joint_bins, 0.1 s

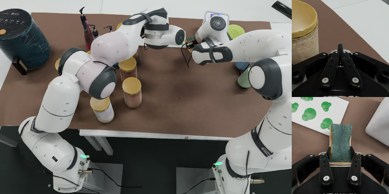R joints -3 18 17 -122 -16 164 8, 648 -221 66, 39 11 -91, 35 -94 3, 46. L joints -44 40 2 -80 66 115 -129, 715 80 133, 65 55 -52, 73 -64 23, 0. Camera -196 18 1077, 44 2 -90, 5 -100 0

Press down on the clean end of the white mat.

122 131 134 132 131 125 117 64 128 131 128 128 129 129 125 0
